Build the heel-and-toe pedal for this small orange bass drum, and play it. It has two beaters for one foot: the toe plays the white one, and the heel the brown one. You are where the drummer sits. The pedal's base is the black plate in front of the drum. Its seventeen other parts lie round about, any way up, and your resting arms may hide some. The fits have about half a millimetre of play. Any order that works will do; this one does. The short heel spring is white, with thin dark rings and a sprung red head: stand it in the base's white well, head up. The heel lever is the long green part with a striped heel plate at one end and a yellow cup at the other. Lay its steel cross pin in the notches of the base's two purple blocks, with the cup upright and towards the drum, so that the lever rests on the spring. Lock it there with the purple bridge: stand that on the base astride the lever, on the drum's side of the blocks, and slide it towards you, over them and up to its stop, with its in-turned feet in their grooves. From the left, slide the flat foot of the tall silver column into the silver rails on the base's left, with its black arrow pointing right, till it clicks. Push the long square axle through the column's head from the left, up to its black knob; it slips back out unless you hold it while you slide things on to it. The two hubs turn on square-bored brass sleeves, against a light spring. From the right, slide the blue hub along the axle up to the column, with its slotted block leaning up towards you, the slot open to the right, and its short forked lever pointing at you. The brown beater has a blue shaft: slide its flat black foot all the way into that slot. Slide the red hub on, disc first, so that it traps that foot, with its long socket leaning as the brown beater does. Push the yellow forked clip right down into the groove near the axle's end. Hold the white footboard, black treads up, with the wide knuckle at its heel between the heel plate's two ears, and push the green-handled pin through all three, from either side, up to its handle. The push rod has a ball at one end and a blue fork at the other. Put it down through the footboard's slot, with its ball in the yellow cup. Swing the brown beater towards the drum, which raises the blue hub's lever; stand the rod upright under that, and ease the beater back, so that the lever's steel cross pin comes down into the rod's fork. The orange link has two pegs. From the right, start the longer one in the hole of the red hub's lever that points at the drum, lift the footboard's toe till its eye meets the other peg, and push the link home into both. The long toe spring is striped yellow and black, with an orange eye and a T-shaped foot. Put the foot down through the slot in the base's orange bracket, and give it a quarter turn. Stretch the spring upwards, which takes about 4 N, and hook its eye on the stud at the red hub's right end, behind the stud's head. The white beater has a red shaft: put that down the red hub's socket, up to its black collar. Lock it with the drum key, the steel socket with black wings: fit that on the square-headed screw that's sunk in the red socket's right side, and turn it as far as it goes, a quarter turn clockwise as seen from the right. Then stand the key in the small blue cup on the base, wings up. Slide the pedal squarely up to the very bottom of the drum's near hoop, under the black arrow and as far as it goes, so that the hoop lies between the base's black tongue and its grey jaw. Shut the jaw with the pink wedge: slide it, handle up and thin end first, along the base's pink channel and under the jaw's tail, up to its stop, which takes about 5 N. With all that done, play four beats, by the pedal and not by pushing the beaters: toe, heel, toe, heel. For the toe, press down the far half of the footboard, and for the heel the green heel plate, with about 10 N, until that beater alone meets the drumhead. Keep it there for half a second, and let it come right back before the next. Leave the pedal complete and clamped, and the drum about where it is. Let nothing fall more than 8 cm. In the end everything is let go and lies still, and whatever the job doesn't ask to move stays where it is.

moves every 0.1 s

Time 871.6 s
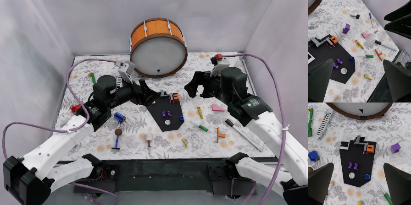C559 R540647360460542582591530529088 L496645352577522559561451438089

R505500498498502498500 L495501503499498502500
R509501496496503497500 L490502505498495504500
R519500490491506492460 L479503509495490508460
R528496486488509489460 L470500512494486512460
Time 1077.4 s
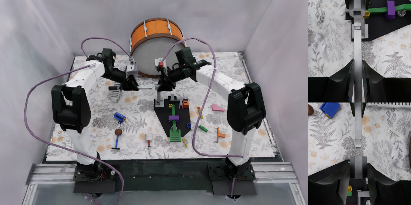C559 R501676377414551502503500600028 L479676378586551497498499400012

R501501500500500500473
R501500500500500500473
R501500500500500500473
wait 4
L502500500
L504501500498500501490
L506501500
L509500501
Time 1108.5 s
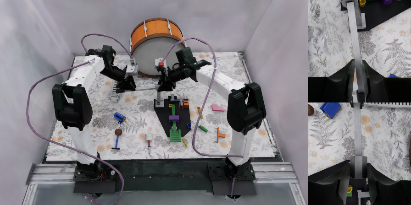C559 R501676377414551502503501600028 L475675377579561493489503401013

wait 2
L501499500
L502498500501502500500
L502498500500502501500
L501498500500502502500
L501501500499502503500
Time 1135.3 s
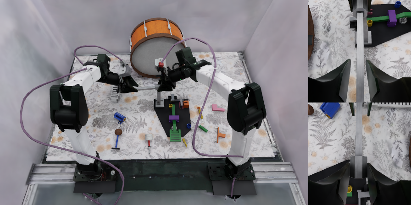C559 R501676377414551502503500600028 L477678379593536500498504400028

L500509497496500505500
L500507497497500503500
L500505497497500502500
L500505498
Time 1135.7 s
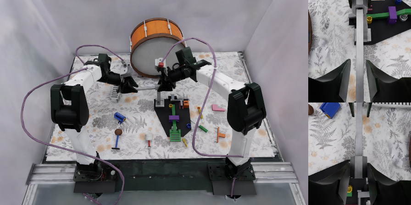C559 R501676377414551502503500600028 L477679379592539499498503400028

L500504498
L500504498
L500503498
L500501498
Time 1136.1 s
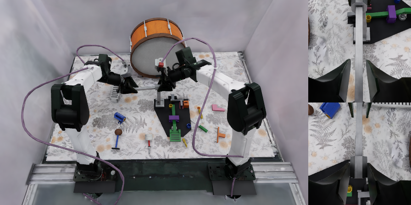C559 R501676377414551502503500600028 L477679378592539499498501400028

hold
hold
L500500500500500500472
L500500500501500500472
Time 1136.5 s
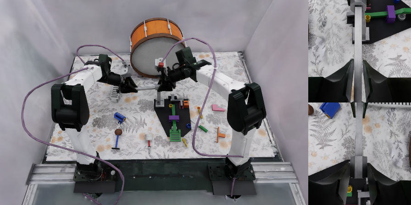C559 R501676377414551502503500600028 L477680378592539498498500400014

L500500500501500500484
L500500500501500500488
L500500500501500500488
L500500500500500500488
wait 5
L499499500500500502490
L499497500500500504490
L499495501500500506490
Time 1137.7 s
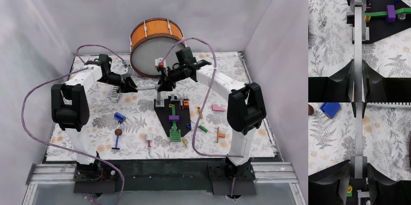C559 R501676377414551502503501600028 L477679378592540498498500400012

L498493501500499508490
L498492501500499509490
L498492500501499509490
L497492500501499509490
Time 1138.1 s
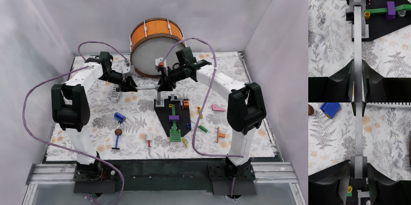C559 R501676377414551502503501600028 L477678378589546497497500400012

L497492500500499508490
L497492500500499507490
L497492501501498505490
L497494500501498503490
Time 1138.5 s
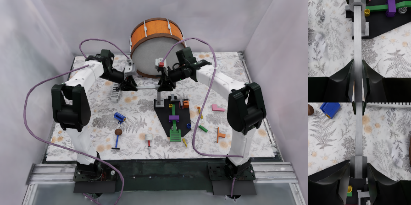C559 R501676377414551502503501600028 L477678378586550497497500400012

L497494501501498502490
L497494500
L497495500
L497495500
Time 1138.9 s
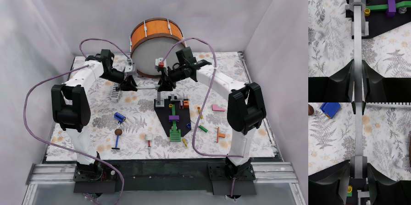C559 R501676377414551502503501600028 L477677378586551498497500400012

L498496500
L499497500
L501497500
L501498500
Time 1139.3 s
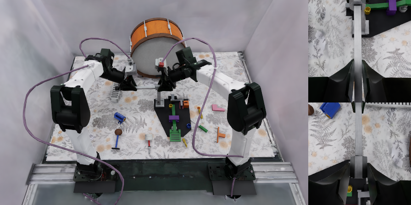C559 R501676377414551502503501600028 L477677378585553498498500400012

L501498500
L501498500
L501498500
L501498500
L501498500
L501498500
L501498500
L501498500
hold
L501498500
L501498500
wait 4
L501498500
L501498500
L501497500
L501496500
L503496500
L505496500
L507496501
L509497500
L511497501
L512496501
L513497502
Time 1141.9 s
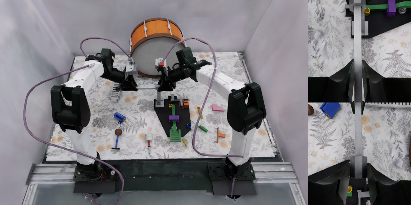C559 R501676377414551502503501600028 L477677378585553498499499400012

L514497502
L516497502
L500500500500500500490
hold
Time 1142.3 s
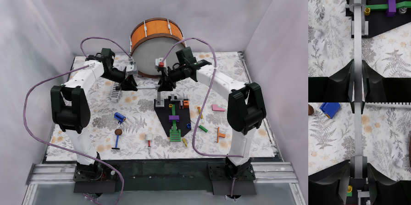C559 R501676377414551502503501600028 L477676378584554499499498400012

hold
L503500499
L502500499
L500500499
L500499499500500501490
hold
L500498500500500503490
L500497500500500503490
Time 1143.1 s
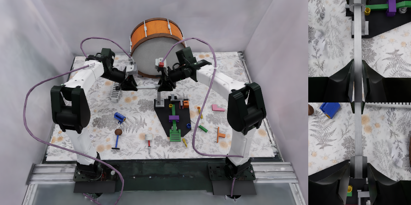C559 R501676377414551502503501600028 L477676378584554499499499400012

L500497501500500504490
L499496502500499505490
L499497502500499505490
L499498502501499504490
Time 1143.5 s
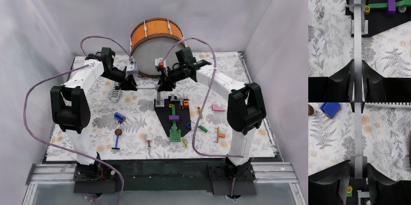C559 R501676377414551502503501600028 L477676377583555498499498400012

L499499502500499503490
L499499502500499503490
L500499502500499503490
hold
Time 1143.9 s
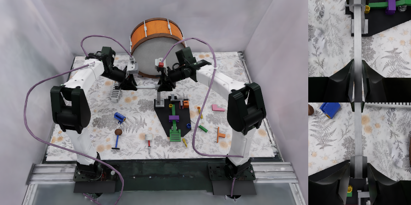C559 R501676377414551502503501600028 L477675377582557498499498400012

hold
hold
hold
hold
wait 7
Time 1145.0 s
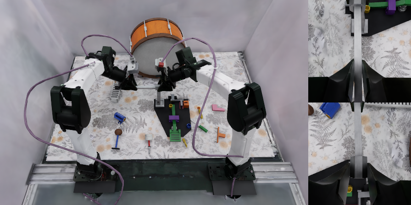C559 R501676377414551502503501600028 L477675378582557498500498400012

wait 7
L500501500501501499490
hold
L500502499
L502502500
L503502500
L504502500
L505502499
L507503499501501498490
L508503500
L511503500
L513503500501502497490
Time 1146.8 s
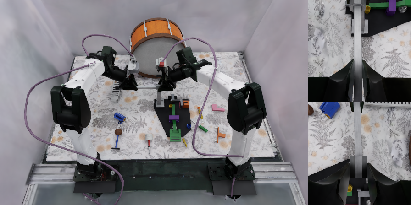C559 R501676378414551503504501600028 L478675378582557499500497400012

L513503500501502497490
R498501498 L500500500500500500490
R497501498 L500500500
R497501498
R497501498
R497501498 L500500500
R497501498 L499501500501501499490
R497500498 L498501501501502499490
R497501498 L498501501501503498490
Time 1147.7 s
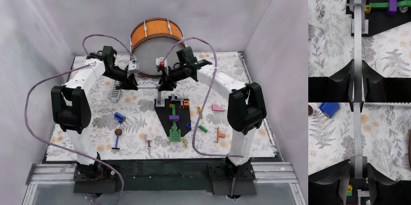C559 R502676378414551503504501600028 L478675378582558499501498400012

R497501498 L497501501502503498490
R498500498 L497502501502503497490
R498500498 L498502500501504497490
R498500498 L498502500501504496490
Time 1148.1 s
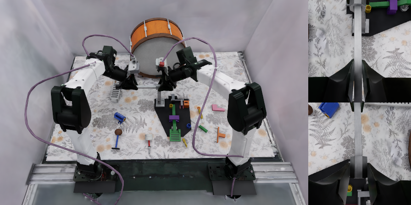C559 R502676378414551503504501600028 L478675378582558499499500400012

R498500498 L498502500500504496490
R498500498 L498502499500503496490
R498500498 L498502499499502496490
R498500498 L498503498499502496490
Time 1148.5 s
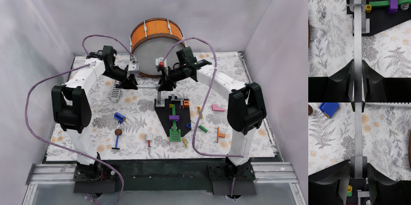C559 R501676378414551503504501600028 L478675379582558499497501400012

R498500498 L498502498498502497490
R499500498 L499502498498501497490
R499500499 L499501498
L499500497
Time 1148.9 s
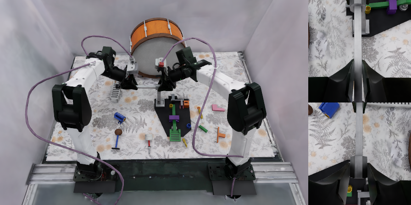C559 R501676378414551503503500600028 L477676379583555497496501400012

L500500497
L500500498
L500500498
L500500498
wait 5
L501500499
L502500499
L503500499
L504500498
L505500498
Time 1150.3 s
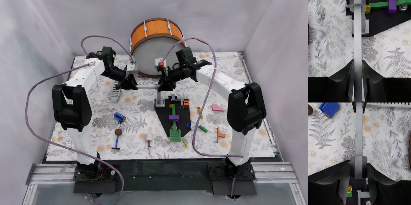C559 R501676378414551503503500600028 L477676379583555497496501400012

L506500499
L507500499
L508500499
L511500499
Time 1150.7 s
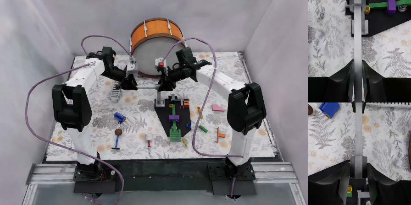C559 R501676378414551503503500600028 L477676378583555497497499400012

L513500500
L513500501
L516500501503501499490
L500500500500500500490
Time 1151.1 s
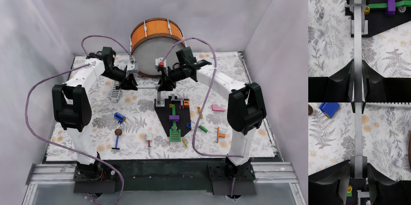C559 R501676378414551503503500600028 L478676378584555497498498400012

L500500500
hold
L503500499
L503499499
L504499499501501499490
L505498498
L505497498502502498490
L505497497502502498490
L504497497502502497490
L505497497502502497490
L506496496501502497490
L507496496501502496490
L507495496501502496490
L507495496501502496490
L508494496501502496490
L508495496502502496490
L508496496502502496490
L509496497502502496490
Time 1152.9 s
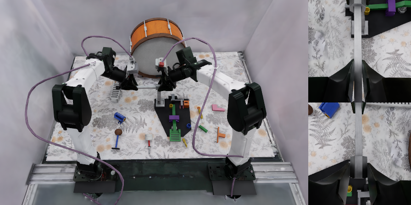C559 R501676378414551503503500600028 L478676378584554497498498400012

L509496497502502497490
L509496498502502498490
L509497498502502498490
L509497498502502498490
L509497498502502498490
L509497498502502498490
L509497498502502498490
L509497498502502498490
L509497498502502498490
L509497498502502498490
L509497498502502498490
L509497498503502498490
L509497498504502498490
L509497498505502498490
L509497498506502498490
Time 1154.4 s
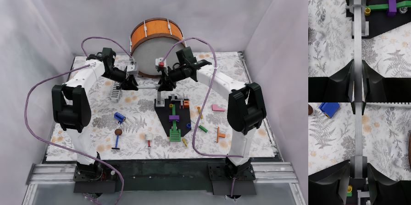C559 R501676378414551503503500600028 L478676378584553498497500400012

L507496498506501499490
L504496498505501499490
L504496498506501499490
L504496499506501499490
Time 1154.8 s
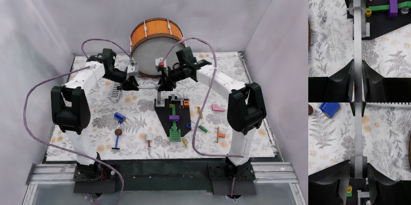C559 R501676378414551502503500600028 L479677378585553500498503400012

L505496499505502500490
L505496500503502500490
L506496500501502500490
L506496500
L506496500
L506496500
L506496500
L506496500
L506496500
L506496500
L506496500
L506496500
L507496500499502500490
L508495500497502500490
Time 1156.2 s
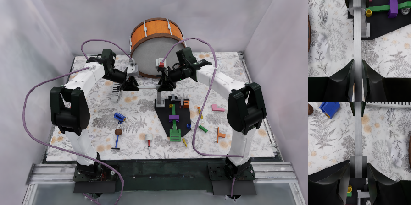C559 R501676377414551502503500600028 L479676378585552500498504400012

L508495500496502501490
L508496500495502500490
L504498500497501500490
L503498499499500500490
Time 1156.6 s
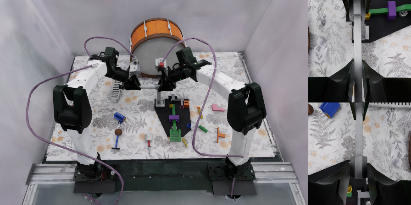C559 R501676377414551502502500600028 L481676378585553498496502400012

L504498499502500500490
L505498498503500500490
L505498499501500500490
L505498499499499500490
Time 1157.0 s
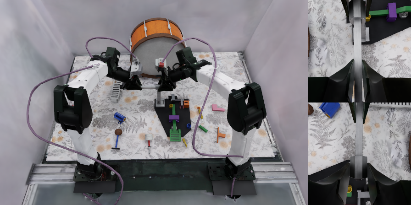C559 R501676377414551502502500600028 L483676378585553498496502400012

L504498499497499501490
L504498499496500501490
L504498499
L505498499499500500490
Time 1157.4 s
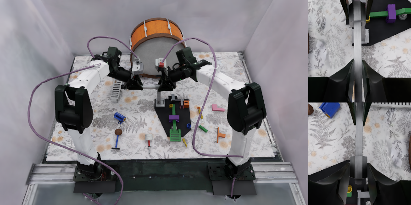C559 R501676377414551502502500600028 L484676378585553497496501400012

L505498499
L506498499501499500490
L506498499
L505498499
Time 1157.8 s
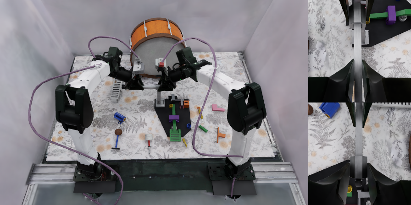C559 R501676377414551502503500600028 L486676378585552497496501400012

L502498498
L498498498
L497498498
L497498498
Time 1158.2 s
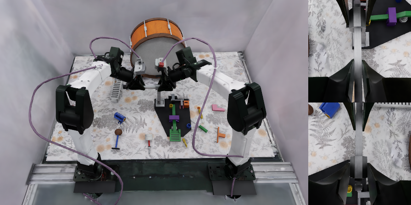C559 R501676377414551502503500600028 L487676378585552497496502400012

L497498498
L497498499
L497498499
L497498499
L498498500
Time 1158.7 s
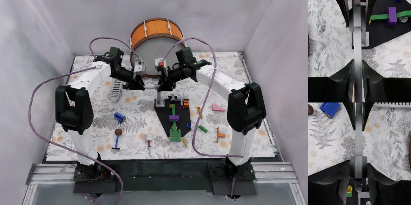C559 R501676377414551502503500600028 L487676378585553498496502400012

L498498500
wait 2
L501499500500501500490
L503499500499501500490
L505500501
L506500501498500500490
L507500502
L510500502
L512500502500500500490
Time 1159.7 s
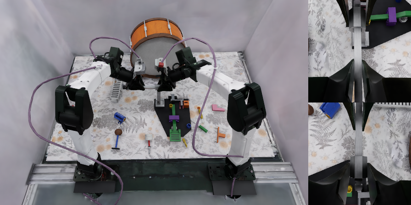C559 R501676377414551502503500600028 L486676378585553498497501400012

L514500502
L513500501
L512500501
L512501501
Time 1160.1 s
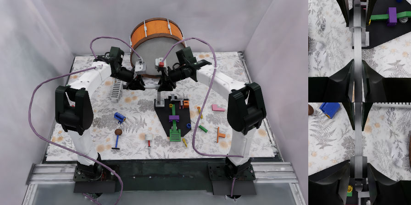C559 R501676377414551502503501600028 L487676378584554498497501400012

L512501501
L511501501
L511501501
L511501501
L511501501
L507500500501501500522
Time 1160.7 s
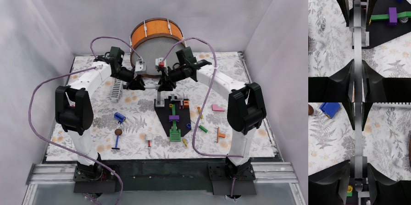C559 R501676377414551502503501600028 L487676378584554499498501400013

L504500499500501500522
L504500499500501500520
L498505503
L490511507499498501500
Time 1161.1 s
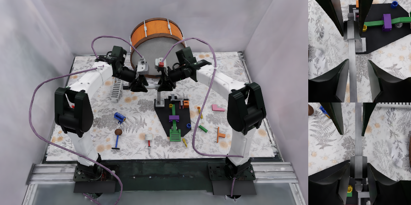C559 R501676377414551502503501600028 L490672375585552496494502400033

L484513508499498500500
L475513508498498496500
L467514508498498494500
L461516508498498492500
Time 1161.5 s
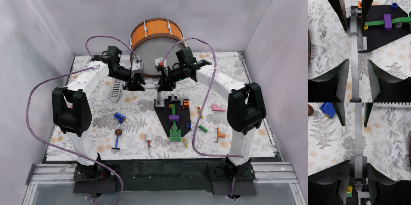C559 R501676377414551502503501600028 L485671377588547498496503400033

L461519505498499491500
L463520502498500490500
L467522501497501490500
L474525501496501492500
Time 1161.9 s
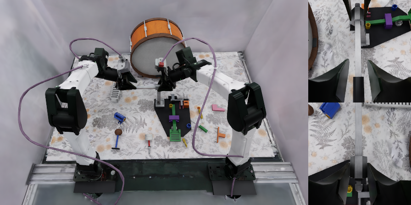C559 R501676377414551502503501600028 L476669377593537499497506400033

L477528501494501494500
L480525503495501495500
L481521504496501496500
L481518506497500496500
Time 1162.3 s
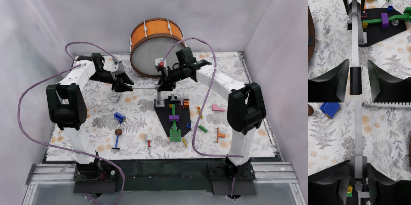C559 R501676377414551502503501600028 L472671377595531497496504400033

L482518505497499497500
L482519504497499497500
L482519505496499497500
L483520506496499498500
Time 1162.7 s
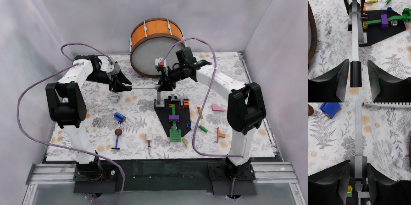C559 R501676377414551502503501600028 L469670377596527497496505400033

L486520506496499499500
L489520504496499500500
L491519504496499500500
L490520505495499501500
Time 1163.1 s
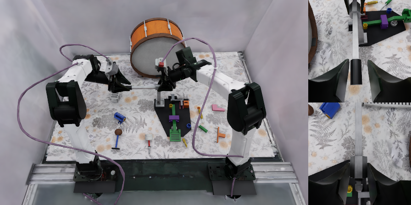C559 R501676377414551502503501600028 L468670377597525497496506400033

L490520505495499501500
L491519505495499501500
L494514502497499501500
L497507500
